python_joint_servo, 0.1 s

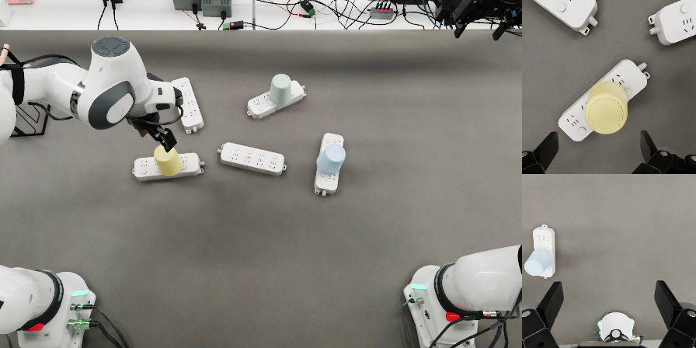R joints 1 -1 -2 -98 0 94 4, 538 -531 427, -6 2 -100, -7 -100 -1, 88. L joints -18 0 -14 -136 -2 133 5, 404 265 172, -6 0 -100, -57 -82 3, 88. Camera -63 -3 1034, 39 -3 -92, -2 -100 2
right.servo_j([0.013, -0.018, -0.042, -1.707, 0.003, 1.634, 0.063])
right.gripper.move(0.088)
left.servo_j([-0.310, -0.002, -0.244, -2.379, -0.043, 2.321, 0.081])
left.gripper.move(0.088)

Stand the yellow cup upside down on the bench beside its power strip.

left.servo_j([-0.317, 0.024, -0.251, -2.397, -0.044, 2.375, 0.075])
